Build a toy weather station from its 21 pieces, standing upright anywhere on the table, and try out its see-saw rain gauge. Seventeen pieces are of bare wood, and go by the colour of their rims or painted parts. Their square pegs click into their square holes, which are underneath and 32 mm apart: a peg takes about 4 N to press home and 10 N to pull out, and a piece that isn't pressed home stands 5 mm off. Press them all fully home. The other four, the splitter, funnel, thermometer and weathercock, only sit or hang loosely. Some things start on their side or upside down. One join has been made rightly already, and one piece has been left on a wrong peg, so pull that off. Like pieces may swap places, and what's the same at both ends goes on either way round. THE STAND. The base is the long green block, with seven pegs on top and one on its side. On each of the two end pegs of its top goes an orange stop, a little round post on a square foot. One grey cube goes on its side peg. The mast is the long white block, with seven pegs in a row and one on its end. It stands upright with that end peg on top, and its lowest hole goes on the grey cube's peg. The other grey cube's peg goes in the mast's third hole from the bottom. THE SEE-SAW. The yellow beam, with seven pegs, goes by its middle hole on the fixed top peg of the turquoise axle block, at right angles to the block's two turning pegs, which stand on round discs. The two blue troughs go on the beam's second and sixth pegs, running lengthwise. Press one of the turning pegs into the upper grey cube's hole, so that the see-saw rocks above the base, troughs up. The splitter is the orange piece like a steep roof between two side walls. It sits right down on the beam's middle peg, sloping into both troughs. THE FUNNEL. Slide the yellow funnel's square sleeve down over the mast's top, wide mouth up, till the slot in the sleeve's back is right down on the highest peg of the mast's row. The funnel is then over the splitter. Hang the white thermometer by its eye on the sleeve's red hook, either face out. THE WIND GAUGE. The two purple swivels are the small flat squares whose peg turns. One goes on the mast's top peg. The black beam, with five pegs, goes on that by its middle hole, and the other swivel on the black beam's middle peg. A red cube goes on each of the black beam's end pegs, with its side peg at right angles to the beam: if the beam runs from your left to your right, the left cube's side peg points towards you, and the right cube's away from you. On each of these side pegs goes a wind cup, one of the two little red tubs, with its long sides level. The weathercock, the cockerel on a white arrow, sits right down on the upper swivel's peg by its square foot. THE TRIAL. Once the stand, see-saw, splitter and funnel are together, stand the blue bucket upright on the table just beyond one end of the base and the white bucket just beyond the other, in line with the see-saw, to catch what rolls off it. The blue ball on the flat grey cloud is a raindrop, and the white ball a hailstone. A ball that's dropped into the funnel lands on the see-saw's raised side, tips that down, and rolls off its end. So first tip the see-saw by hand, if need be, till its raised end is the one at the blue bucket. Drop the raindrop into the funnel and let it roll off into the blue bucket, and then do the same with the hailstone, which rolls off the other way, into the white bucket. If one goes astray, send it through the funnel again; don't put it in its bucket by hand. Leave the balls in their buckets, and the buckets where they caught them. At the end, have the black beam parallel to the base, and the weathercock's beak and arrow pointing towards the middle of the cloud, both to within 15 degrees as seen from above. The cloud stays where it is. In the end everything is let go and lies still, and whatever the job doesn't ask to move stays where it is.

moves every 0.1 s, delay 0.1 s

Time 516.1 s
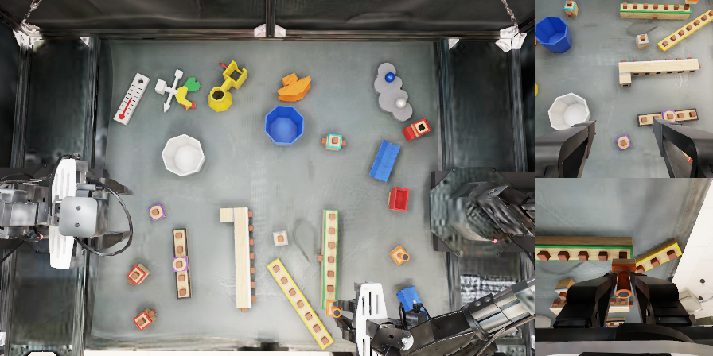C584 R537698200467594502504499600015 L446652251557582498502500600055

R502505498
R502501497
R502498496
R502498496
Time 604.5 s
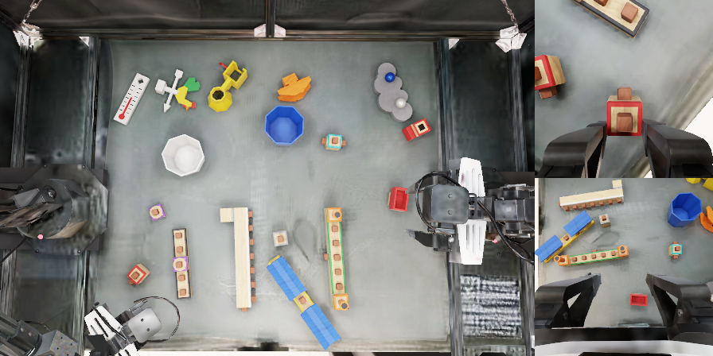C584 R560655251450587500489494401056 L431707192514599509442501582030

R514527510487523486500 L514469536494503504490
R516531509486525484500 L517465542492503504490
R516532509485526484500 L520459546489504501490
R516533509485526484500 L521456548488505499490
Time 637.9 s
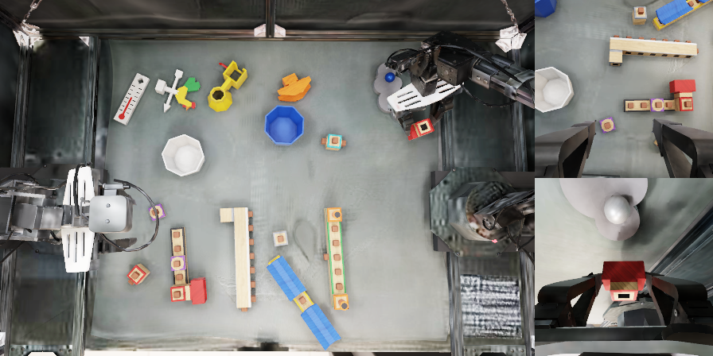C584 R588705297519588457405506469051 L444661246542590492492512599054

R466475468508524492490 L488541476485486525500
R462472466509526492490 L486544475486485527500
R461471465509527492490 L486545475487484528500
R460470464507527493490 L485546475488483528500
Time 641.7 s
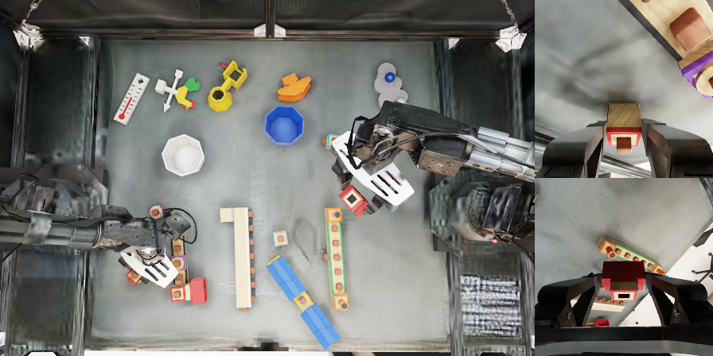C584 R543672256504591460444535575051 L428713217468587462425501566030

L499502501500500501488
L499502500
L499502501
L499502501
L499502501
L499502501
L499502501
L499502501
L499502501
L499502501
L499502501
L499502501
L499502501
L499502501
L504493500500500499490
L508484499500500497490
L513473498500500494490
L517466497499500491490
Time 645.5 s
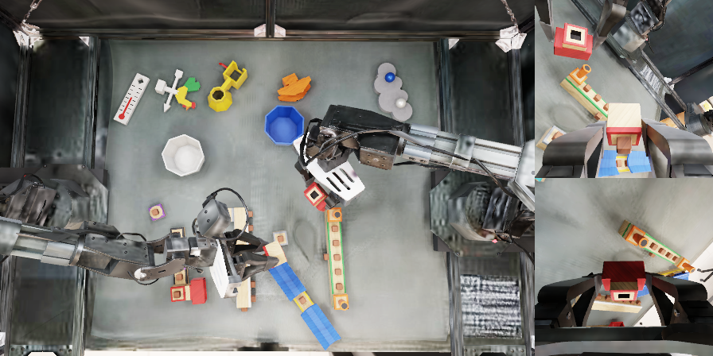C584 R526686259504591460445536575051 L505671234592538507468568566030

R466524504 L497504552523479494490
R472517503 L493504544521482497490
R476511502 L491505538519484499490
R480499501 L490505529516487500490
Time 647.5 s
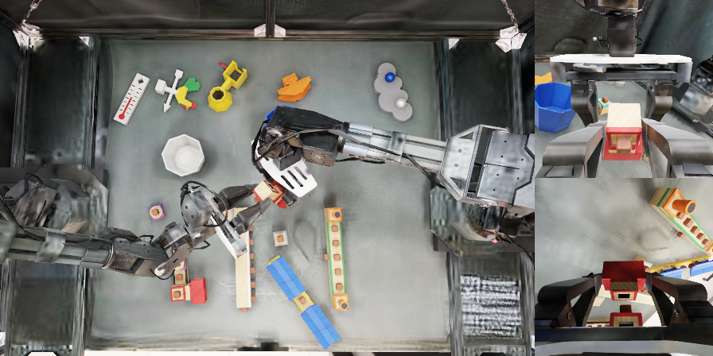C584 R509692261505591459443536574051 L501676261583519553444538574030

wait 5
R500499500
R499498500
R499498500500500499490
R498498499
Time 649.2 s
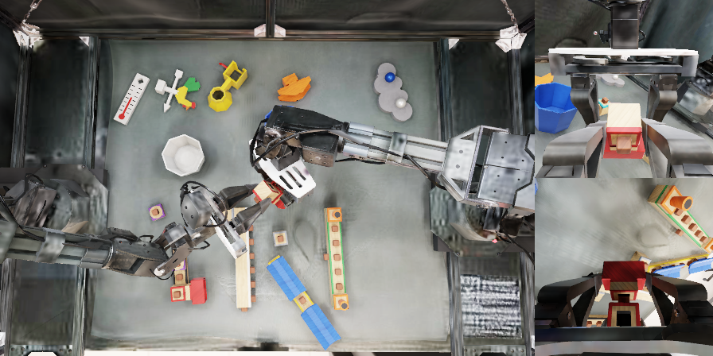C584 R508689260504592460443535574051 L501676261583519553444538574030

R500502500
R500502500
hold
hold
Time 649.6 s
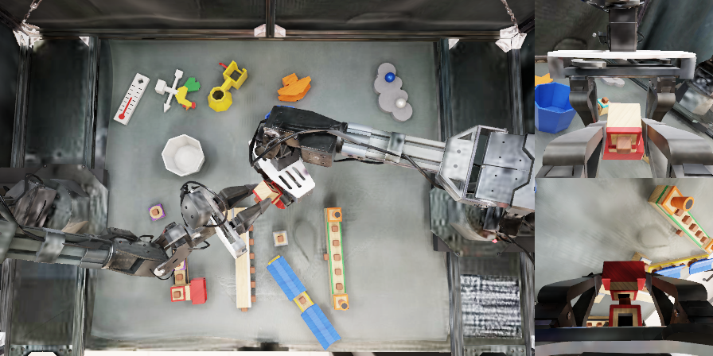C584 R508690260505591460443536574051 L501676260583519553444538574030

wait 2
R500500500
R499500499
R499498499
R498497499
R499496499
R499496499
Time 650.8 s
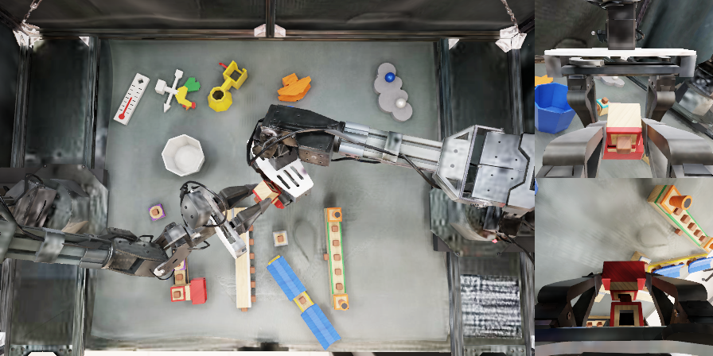C584 R507689260506591460443537574051 L501676261583519553444538574030

R498495499
R498496499
R497496499
R498496499
R498495499
R498496499
R498496499
R498496499
R498496499
R498497498
R498497498
R498497498
R499497499
R499497499
R499497499
R499497499
R499498499
R499497499
R499498500
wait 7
R499500498498498501490 L500502501
R500502496496496501490 L500502501
R502500496499500501490 L500502501
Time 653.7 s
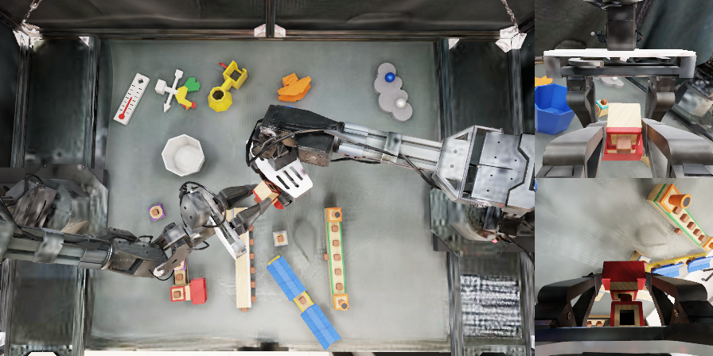C584 R507688260506591459443537573051 L501675260583518553445538574030

R505499498502506499490 L500504502
R505500499500502500490 L500504502
R504501500497495500490 L500504503
R506500500497496500490 L500505502
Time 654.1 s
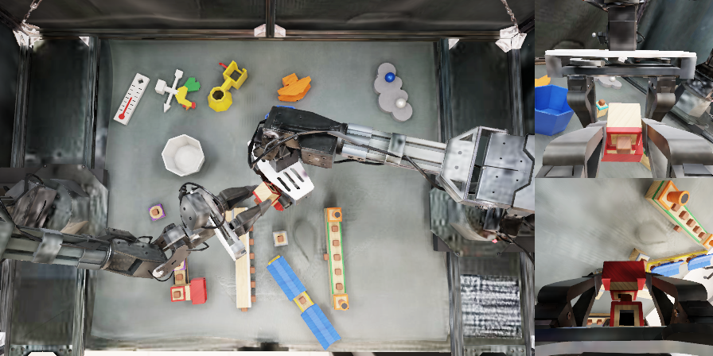C584 R507688259505591459443536574051 L501674260584517552446539574030

R508500500499500499490 L500505503
R508501502500502498490 L499506504
R507502502 L499507504500498503490
R504503503 L499508504500498503490
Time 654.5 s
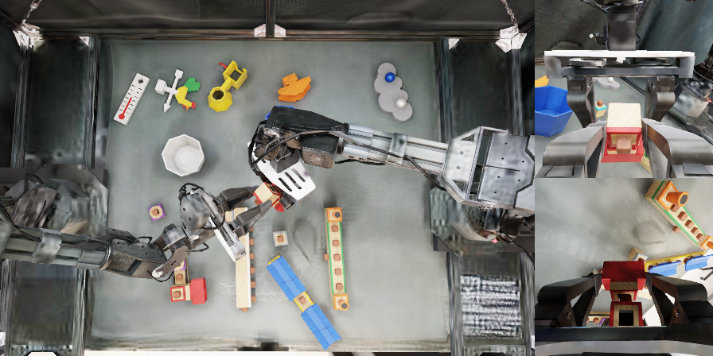C584 R507687259504591459442536573051 L501674259584517552446539575030

R504504503 L499506503
R506505503 L499505504
R506505503 L499505503
R506505503 L499503503
R506505503 L499503503
R506505503 L499504503
R506505503 L499504503
R505505503 L499504503
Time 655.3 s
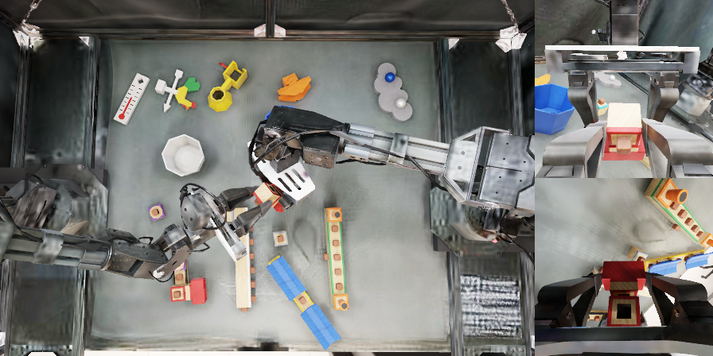C584 R507687259503591458443536574051 L501675259583518552445539574030

R505505503 L499503503
R504505502 L499503503
R504505502 L498503504
R503505502 L498503504
R503504502 L498503503
R503504502 L498503503
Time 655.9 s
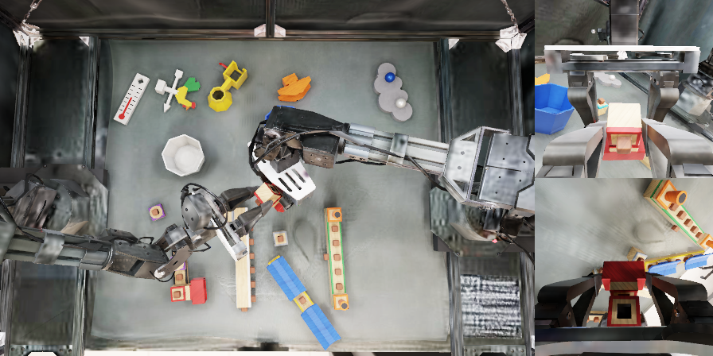C584 R507687259504591458442536573051 L502675259583518552445538574030

R503503501 L498502503
R502503502 L498502503
R502503502 L498502503
R502503501 L498502504
R502502502 L498502503
R502502501 L498501503
R502503501 L498502503
R502502501 L498502503
R502502501 L498502503
R502502501 L498501503
R502502501 L498501503
R497495497498501501490 L497506501499500502490
R491488493496502502490 L496511499498500504490
R487483490495503504490 L496515498497500505490
R483478489494503507490 L495519497497500506490
R484478490495503507490 L495519497498500506490
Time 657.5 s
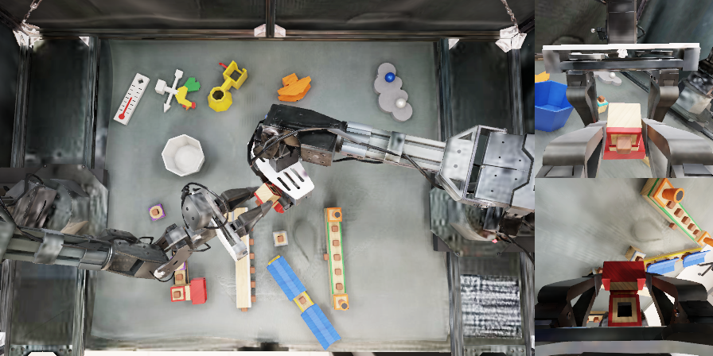C584 R507687258505589456444539573051 L501676259583520552445539574030

R484479491496502507490 L495518498498501505490
R485480491497501507490 L495518498499501506490
R485479491498501507490 L495518498499501506490
R485481492498501507490 L495518498499501506490
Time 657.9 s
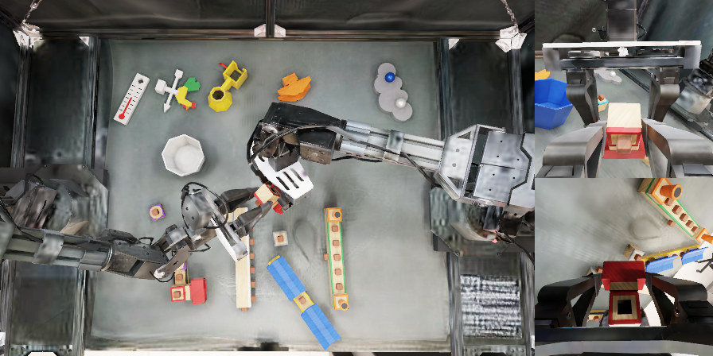C584 R507686258505589454445541573051 L501676259583520552445540573030

R489484494500500506490 L496513499500501504490
R492489497501500505490 L496512501501500504490
R494492499502500503490 L497510502502500503490
R495494500503499502490 L497508503502500503490
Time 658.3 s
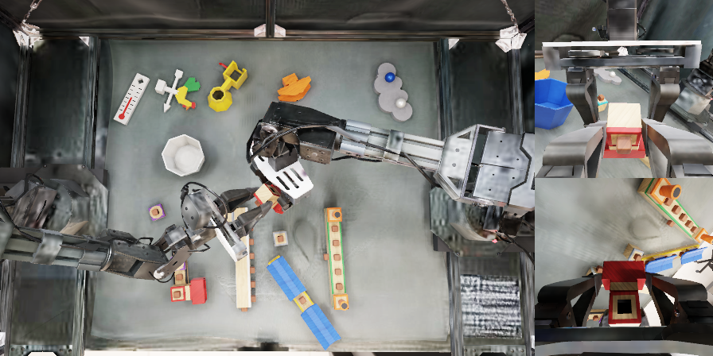C584 R507686258505589454445541573051 L501675259583520552445541573030

R496495501503499502490 L498506503503500502490
R498498501503499501490 L498504503503500502490
R500500501504499500490 L498502503503500501490
R501502502504499500490 L499500503
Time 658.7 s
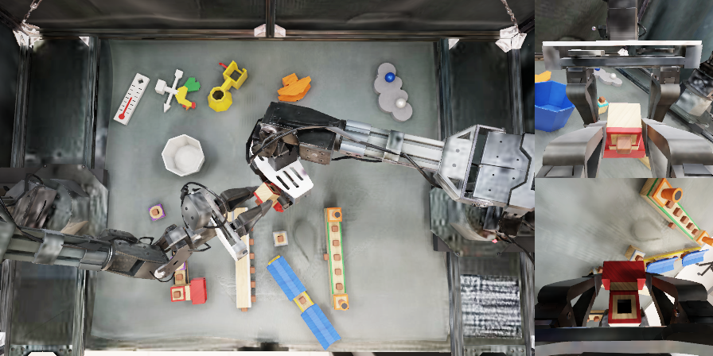C584 R507686259505590456444539573051 L501675260583519552445540573030

R500501501503499500490 L499501502
L498501501
L498501501
L498501501
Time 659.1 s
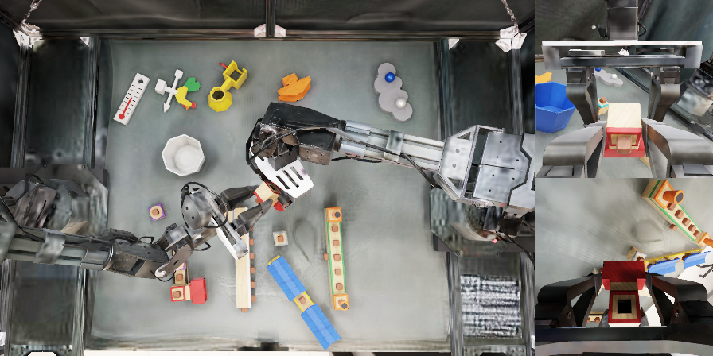C584 R507686259506590457444538573051 L501675260583519553444539573030

L499501501
hold
hold
hold
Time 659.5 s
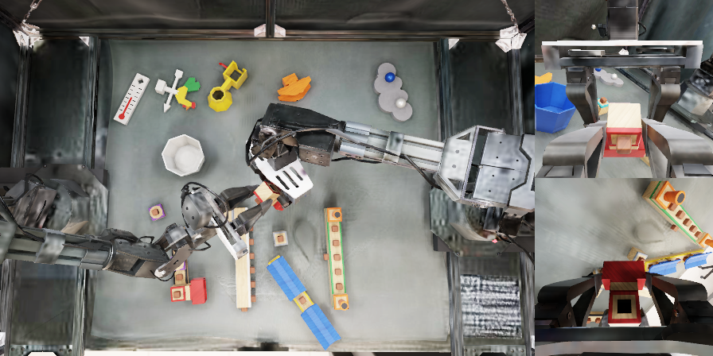C584 R507686260506591458444537574051 L501676260583519553444538574030

hold
hold
hold
R501500499500500500514
R501500499500500500511
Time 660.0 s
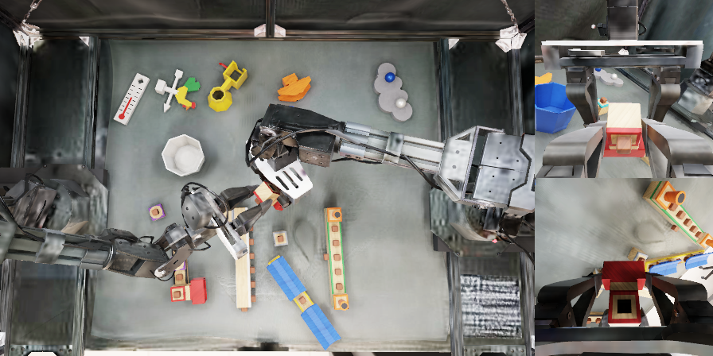C584 R507686260506591459444537574051 L501676260583519552444538574030

R500499499500500500508
R500502499 L501498500
R501503500 L501498500
R500502499 L501498500
R500502499
R500497502 L506490495497502497490
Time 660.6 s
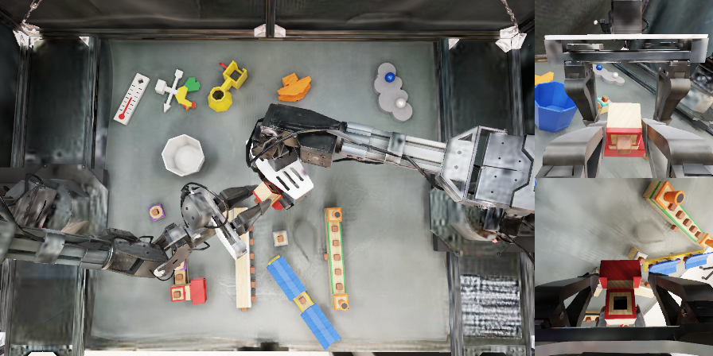C584 R507685260505591459444536574061 L501676260583520552444537574030

R500491505 L511481490495505495490
R499482510 L515479481493509496490
R497475516500500501500 L519478474492513496490
R500475524502497504500 L521482462490518499490
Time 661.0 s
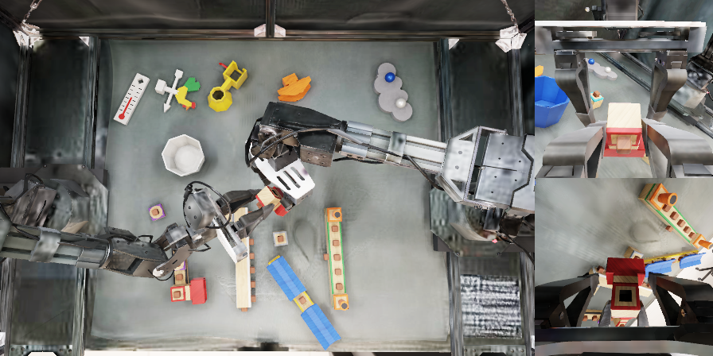C584 R507682259507591459442538572061 L503675256586523546449541575030

R504478531503495507500 L521487454489522502490
R510485540504491511500 L520486440489527505490
R515491542505488512500 L517483433489530506490
R521495539506483513500 L510482433490531508490
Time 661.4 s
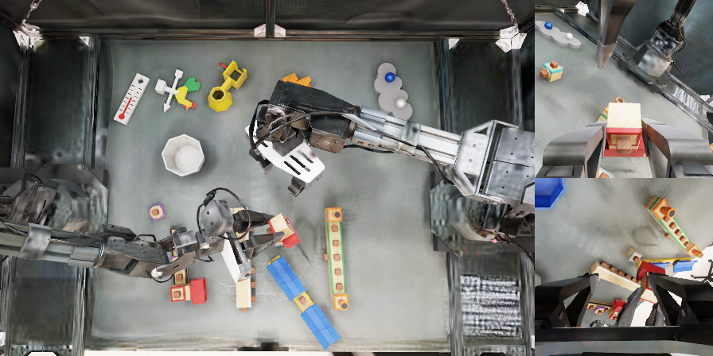C584 R509674266504592461431531565061 L508676241592535519465549580030

R525495537507479514500 L503482436492531510490
R527494534508477515500 L494486444494529513490
R527494532509476516500 L488488450496528515490
R527494528509476515500 L486488459497524512490
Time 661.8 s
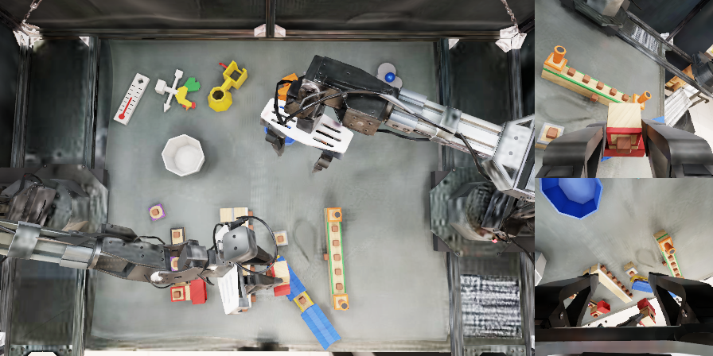C584 R517671276496595468410511542061 L507677220584552482486552584030

R518498520506486509500 L488488476500516510490
R518498518507486509500 L483492480504517513490
R521498517508481511500 L474497486507519517490
R524495518510477514500 L468499489508520521490
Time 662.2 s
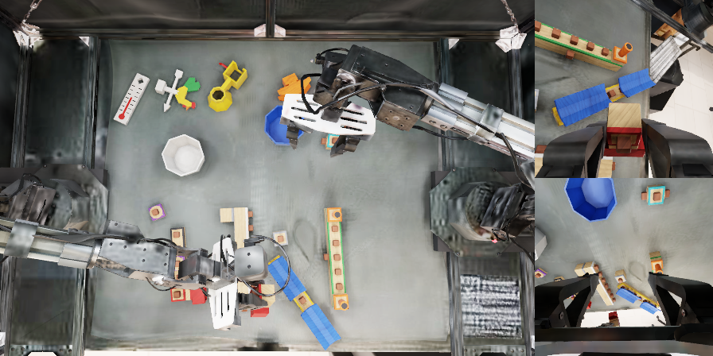C584 R524668280489596474402493518061 L499679211565568465494551586030

R525495515511476513500 L464501500509517523490
R525495512512476513500 L462503507510515524490
R524495507512475512500 L461504517511512525490
R524496505512475512500 L461506522512510526490
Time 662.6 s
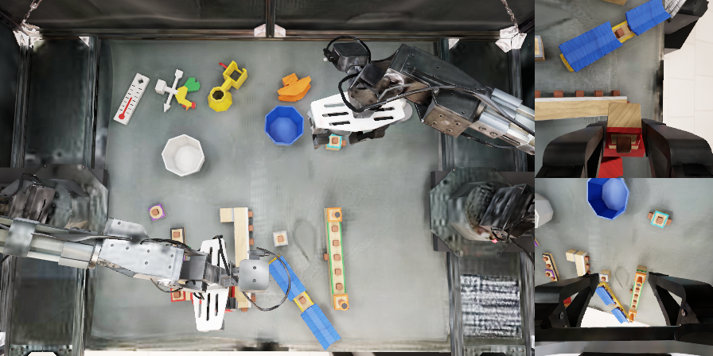C584 R533664282479596481405475482061 L484684211532588464499539592030

R523497501513475512500 L462505528513507527490
R523497499513476511500 L461505531514506527490
R522496494514476511500 L463505534514504528490
R521497491514476511500 L464505535514502528490
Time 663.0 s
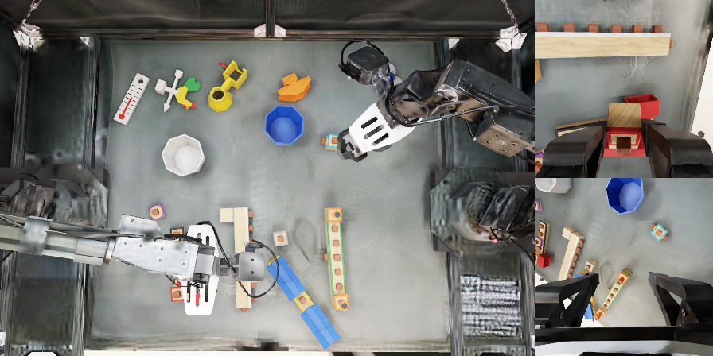C584 R541660280469594488422467446061 L468688222495597478496522598030

R520497487515476510500 L469507532513500526490
R519497483515476510500 L473511529512499525490
R518497478515475509500 L479517522509499522490
R517498475516475508500 L483522518506498519490
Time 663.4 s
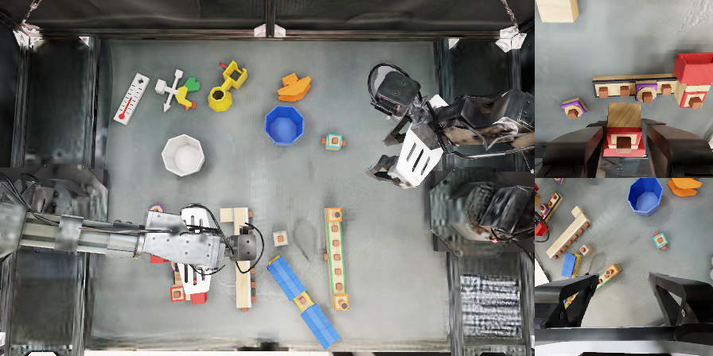C584 R549655273457590494449471419061 L456693233462592493493504600030

R516499473516477507500 L488523512503498511490
R514500472516478507500 L492523508502499506490
R512501473514481506500 L494519505
R509502473513483504500 L496515503
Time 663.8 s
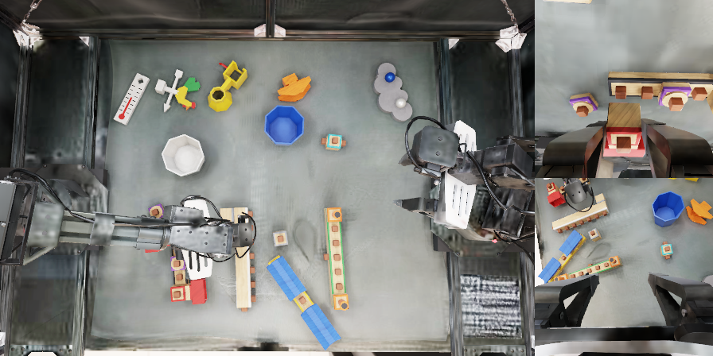C584 R556652261447585498478484404061 L451702238449586496491499600030

R506503477511486502500 L499507502
R503503480509489502500
R500504487506494501500 L501498500
R497506491505496500500 L501497500
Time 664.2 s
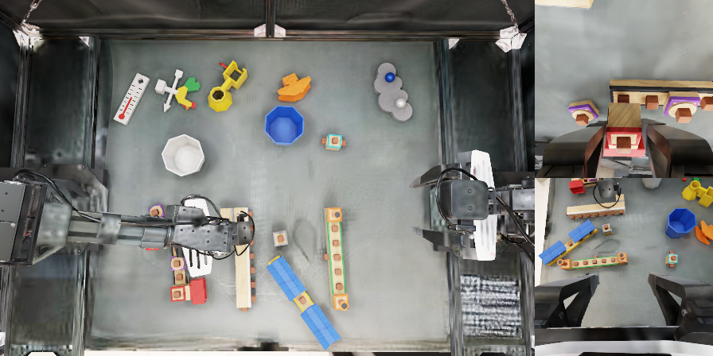C584 R561650252442581498497496400061 L451705238449586497491498600030

R495507498503499498500 L501497500
R494507501 L501497500
R494508504501502497500 L500498500
R494508504500502497500
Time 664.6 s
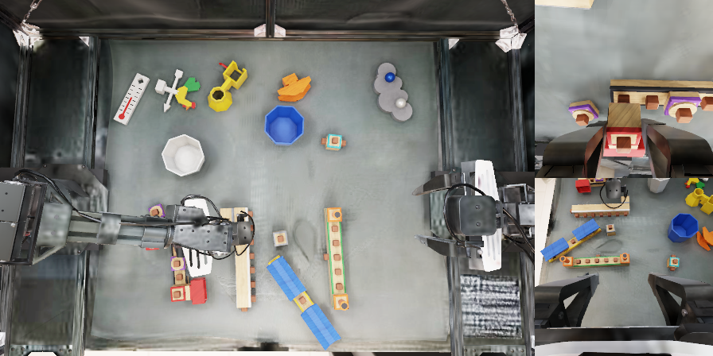C584 R561649249441581499500499400061 L451705238449586497491498600030

R494508503500502497500
R494507504501502497500
R495507503
R496504502
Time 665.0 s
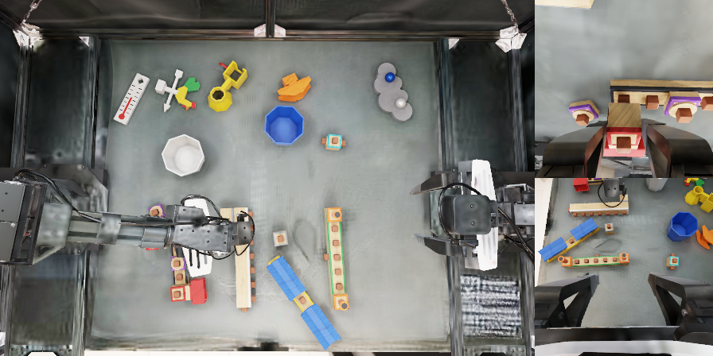C584 R560651250442582500499499400061 L451705238449586497491498600030

R498502501
hold
hold
hold
